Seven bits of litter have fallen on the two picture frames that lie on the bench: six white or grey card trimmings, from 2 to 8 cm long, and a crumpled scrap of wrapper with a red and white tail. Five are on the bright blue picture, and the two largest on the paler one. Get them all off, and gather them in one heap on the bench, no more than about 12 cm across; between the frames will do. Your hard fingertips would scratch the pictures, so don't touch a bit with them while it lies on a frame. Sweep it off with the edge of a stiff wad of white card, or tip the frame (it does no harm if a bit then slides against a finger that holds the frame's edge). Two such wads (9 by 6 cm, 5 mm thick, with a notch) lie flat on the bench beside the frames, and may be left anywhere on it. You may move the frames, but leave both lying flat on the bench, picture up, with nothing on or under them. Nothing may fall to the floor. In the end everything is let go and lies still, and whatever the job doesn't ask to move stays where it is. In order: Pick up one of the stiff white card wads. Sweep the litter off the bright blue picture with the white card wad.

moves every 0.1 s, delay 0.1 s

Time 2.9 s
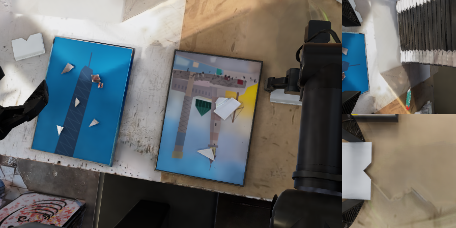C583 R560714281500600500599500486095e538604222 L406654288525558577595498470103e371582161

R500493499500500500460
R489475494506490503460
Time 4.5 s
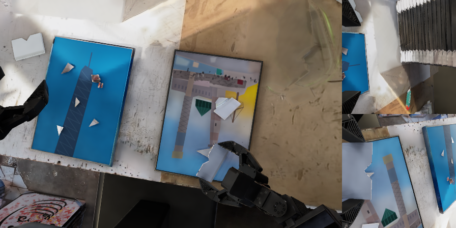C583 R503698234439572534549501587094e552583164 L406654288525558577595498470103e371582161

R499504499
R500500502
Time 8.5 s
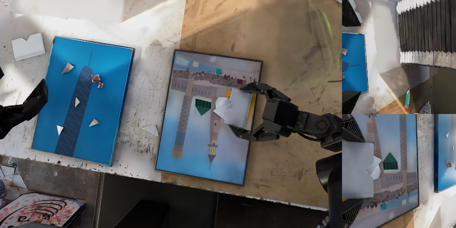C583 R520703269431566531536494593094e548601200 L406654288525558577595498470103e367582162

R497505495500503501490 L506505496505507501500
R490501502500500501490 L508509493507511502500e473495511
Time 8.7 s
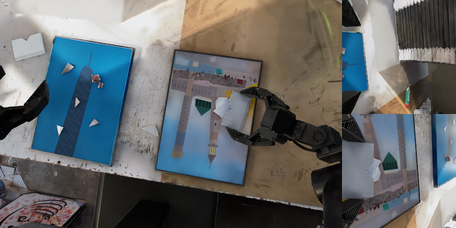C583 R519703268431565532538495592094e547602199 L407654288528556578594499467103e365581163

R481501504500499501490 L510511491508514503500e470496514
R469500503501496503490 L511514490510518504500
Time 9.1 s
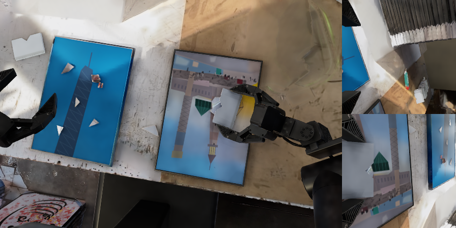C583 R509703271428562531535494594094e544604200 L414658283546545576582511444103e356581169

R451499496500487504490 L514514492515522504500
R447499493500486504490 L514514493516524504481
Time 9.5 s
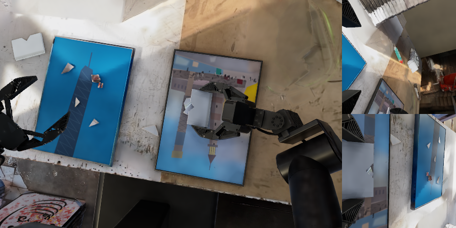C583 R492703269421558519520495598094e539606204 L422663277567534566560527425097e351588179

R443499489500491505490 L515513499519526505474
R444499489500494505490 L515512502520526505465
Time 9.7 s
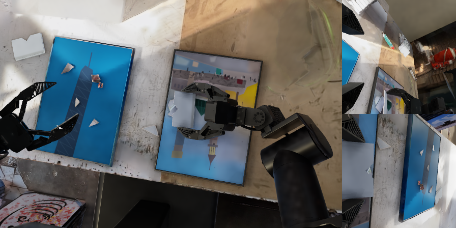C583 R478702267417555512511495599094e534608206 L428668273581528551538542417071e350594191

R446499491500497505490 L515509504520526505476
R448499492500499505490 L515507507520525504466
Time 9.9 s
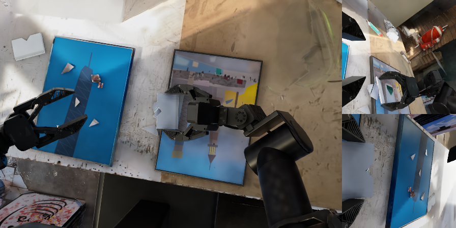C583 R467702267415552511509495599094e530610207 L433672269590525536518554418053e351599201

R451499491499499504490 L515505509520525503476
R471489490500489500490 L516504510520524503484
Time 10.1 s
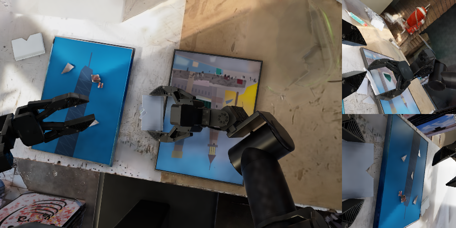C583 R458702265414550510509496600094e527611206 L437675266595525520499565424035e354603212

R489479490501478498490 L517501511519523502494
R501474498503473496490 L516499510518521501500
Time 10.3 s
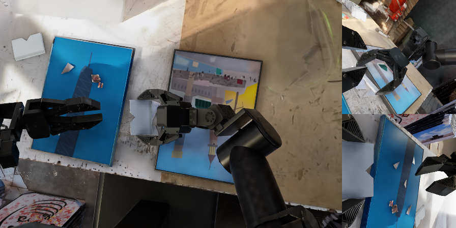C583 R454699261414551496493496600094e527611208 L441678265596526505484574434030e357605223

R502474502503472496490 L516498510517521501500
R502475504503473496490 L515496509515519501500
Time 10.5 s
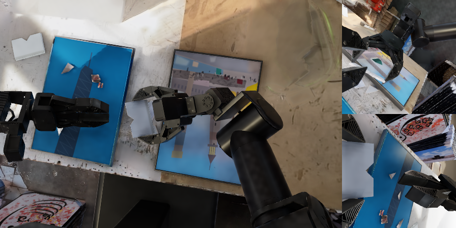C583 R455695261417553484478496597094e528610212 L444679264596528496475579444030e359606229

R501477507503475497490 L515495508513517501500
R500482508503481498490 L512495505510514500500e502493530
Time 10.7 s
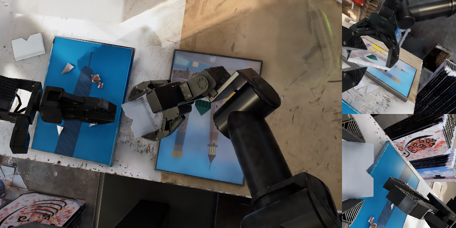C583 R456689261425556466456496589094e528609220 L449681264593532482463584459030e362606237

R500488508502486498490 L511494504509512499500e501492527
R501494504501492498490 L501495505505507500500
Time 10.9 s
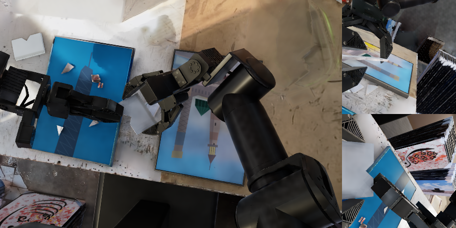C583 R456687262428557460448495586094e527608224 L451681263591533477460585466030e363605241

R499497503 L497492507
L495493505499498498500
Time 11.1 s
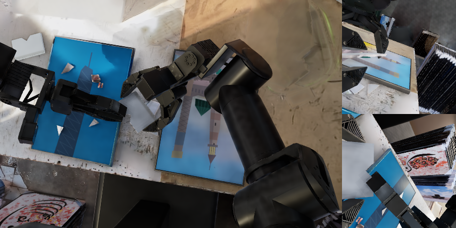C583 R456686263431558457445495583094e526607227 L453681264590535474458586472030e364605244

L495493503499498498500
L495493503499498498500
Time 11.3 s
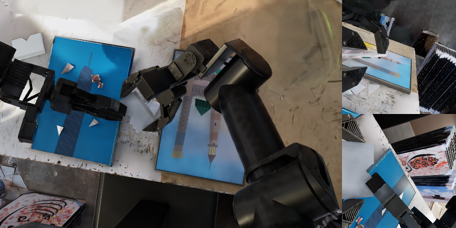C583 R456686263431558457444495583094e526607227 L452681264590535474459586471030e363604244

L496496502
L498497501
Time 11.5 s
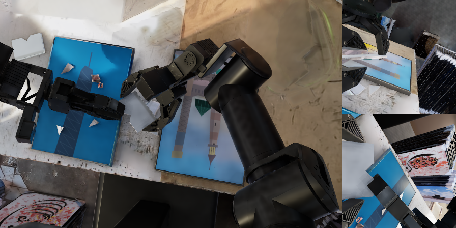C583 R456686263431559457444495583094e526607227 L452680265590534475459586471030e363604244

hold
hold
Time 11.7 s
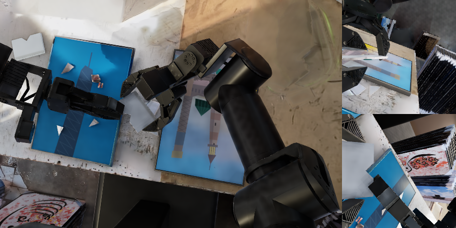C583 R456686263431559457444495583094e526607227 L451680265591534475459587470030e363604244

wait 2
L511504498501499495500
L523508497502498490500
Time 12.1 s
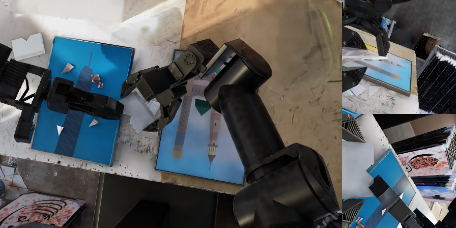C583 R456686263431559457444495583094e526607227 L452680265591532475461587470030e363604244

L524508495501499493490
L519504497501500498490
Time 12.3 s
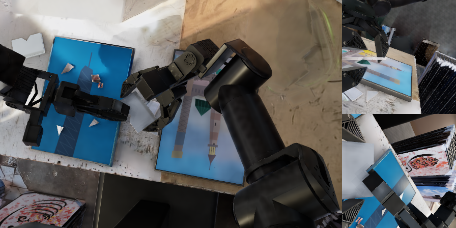C583 R456686263431559457444495583094e526607227 L456681263594526477467590471029e366605245

L509502501501500500472
L504501501500500500477
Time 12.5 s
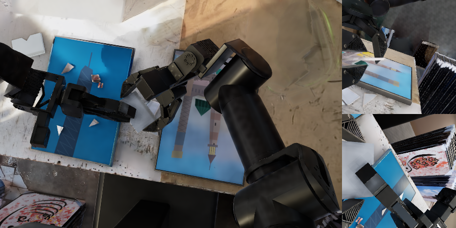C583 R456686263431559457444495583094e526607227 L459682263594526477468590471019e368606245

L500501501500500500486
Re504497504 L501499502500500500495
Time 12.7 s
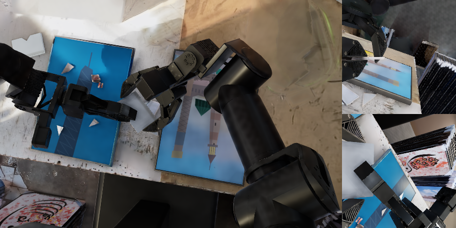C583 R456686262431559457444495583094e526607227 L459683263594526477468590471005e369606245

R500500501500500500514e505497504 L501499502
R501500501500500500510 L501498503
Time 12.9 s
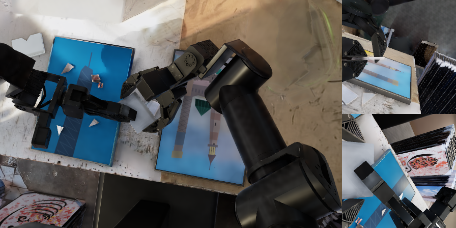C583 R456686262431558457444495583094e527607227 L459683262594526476468590471005e369606245

R508495505500503499509 L501499502
R515489508500506499505
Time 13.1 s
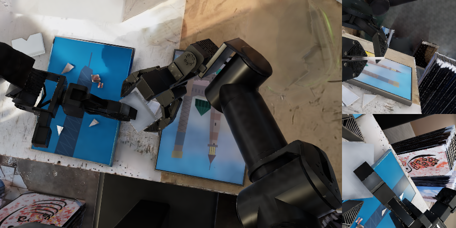C583 R457686263431559458445496584102e529607226 L459682263594526477468590471005e369606245

R524484509500509498500 L494501504498494500495
R530482506500511497500 L488500507495488499496
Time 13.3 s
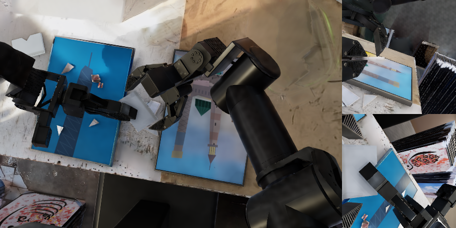C583 R460683265430560461449496586103e532606224 L460682264594525478469590470005e369606244

R537480503500512497500 L477503508490482500495
R541480500500513497500 L471505509487477500495
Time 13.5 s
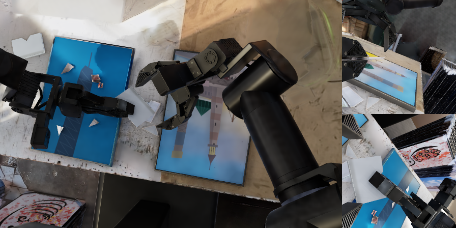C583 R469679266428562468458497591103e541604216 L456681267597523490475588461005e365607240

R545481498500514496500 L465507513484472499495
R547480495500514496500 L462508513482469499495
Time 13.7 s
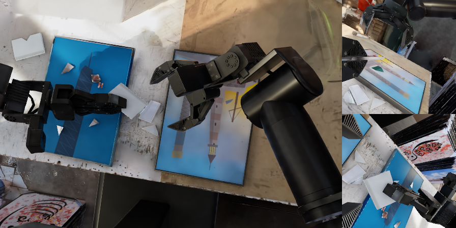C583 R475676267427563474465498594103e546602211 L452681271598522502482585451005e363607235

R549481492500515496500 L458509517481465499495
R550482490499515496500 L456509517480463499495
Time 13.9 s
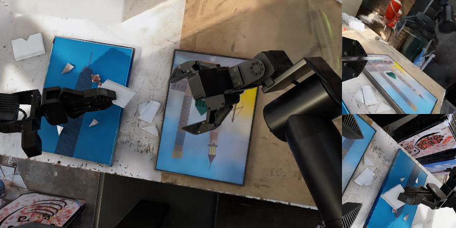C583 R488671266427566484478498598103e556595202 L443681279593523528501577436005e359607222

R550484487499515496500 L455510517478462499495
R549485487499515496500 L456509518478462498495e500488437
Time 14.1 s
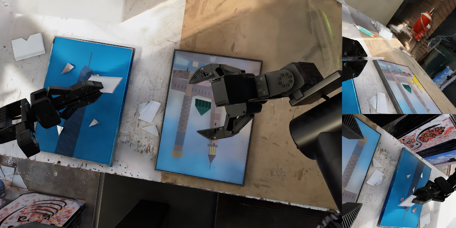C583 R498667265427568493489499599103e562587195 L433683285582528549520567428005e358605210

R546488485498514496500 L456510520479462497495e507488443
R543489485498513496500 L458509521479463497496
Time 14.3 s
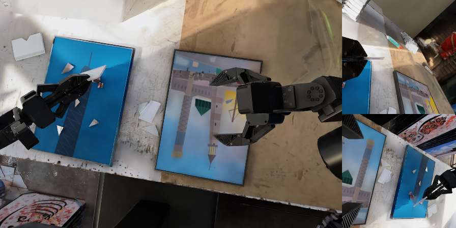C583 R508664263429570500499499600103e568579190 L424685291567536565541555428005e359603199

R538491485499511496500e517461481 L460508524481464497495
R534492486499510497500e512465484 L462506525482465497495
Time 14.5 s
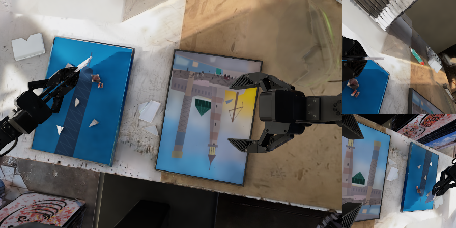C583 R514662261431572505506499600103e571573187 L417687296553543573556547432005e362603192

R525493488498508498500 L465507525484469497495
R521496489498506498500 L469505525487472497495e520506499
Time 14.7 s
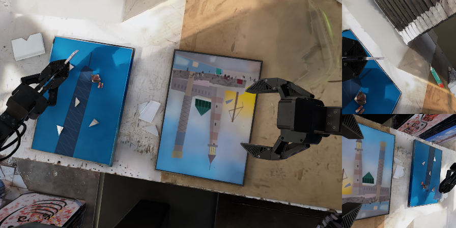C583 R522660259433574510513499599103e573565183 L407690302531555578575536444005e369603186

R509498493499504500500 L475507522490477498496e509508509
R501500495 L484505520492483499495
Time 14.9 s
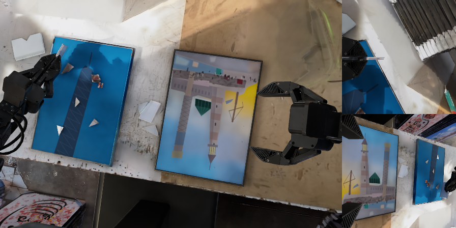C583 R525659258434575511515499599103e574563182 L402692305520560577582532454005e372604186

R497500499 L495507511496492499495
R496500501 L504507505e494503510
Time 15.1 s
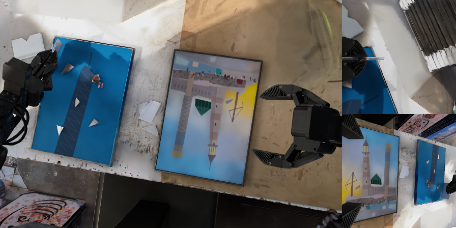C583 R525659257435575511516500599103e574562181 L399693309512564576587530461005e374606189

R496500501 L503511498e486500509
R496500500 L502510496
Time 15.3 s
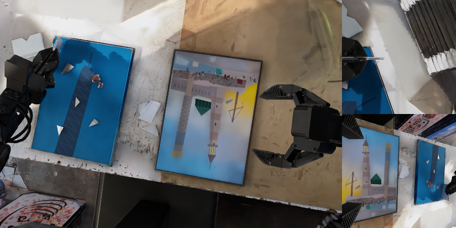C583 R525659257434574511516500599103e574562181 L400694310512563577588530462005e373606191

R498500500 L500509494
L500509493
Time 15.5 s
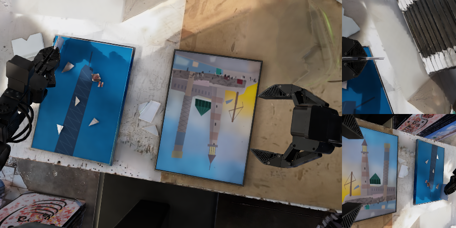C583 R525659257434574511517500599103e574562182 L400694310512562577587530462005e372606191

L500509493
L499509493
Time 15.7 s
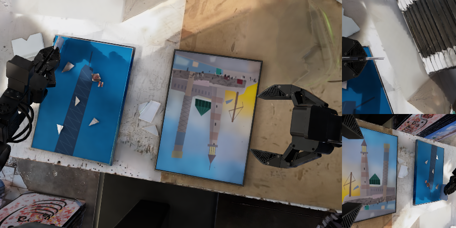C583 R524659257434574511517500599103e574562182 L400694310512562578587530462005e372606192

L499509492
L499509492
L499509492
L499509492
L500505496499500500495
L500500500500500499495
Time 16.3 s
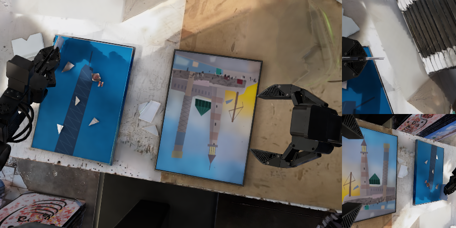C583 R524659257434574511517500599103e574562182 L400694311512562578587530462005e372606192

L508501496500496499495
L517502491500492499495e507501498
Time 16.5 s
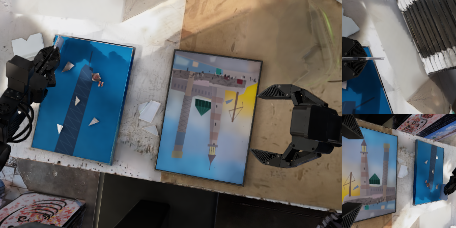C583 R524659257434574511517500599103e574562182 L400694311511561578588530463005e372606191

L532502486499492499495e510502497
L540502483499495500495
